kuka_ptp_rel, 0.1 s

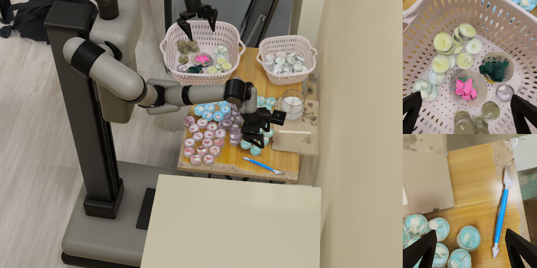R joints 17 -31 -17 -119 -19 89 19, 521 -54 91, 44 -4 -90, -14 -99 -2, 68. L joints -76 113 -108 -122 34 4 -30, 246 325 160, 34 -37 -86, -75 -67 -1, 89. Torso joints 622. Base. Camera 560 -1401 1782, -11 61 -78, 98 18 0

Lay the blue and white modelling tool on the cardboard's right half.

R: PTP_REL {A1 0.60, A2 -0.80, A3 0.01, A4 -0.14, A5 -1.00, A6 0.00, A7 0.00}
R: GRIP(67.7)
L: PTP_REL {A1 0.22, A2 -0.13, A3 0.00, A4 0.15, A5 0.00, A6 -0.16, A7 0.16}
L: GRIP(90.0)
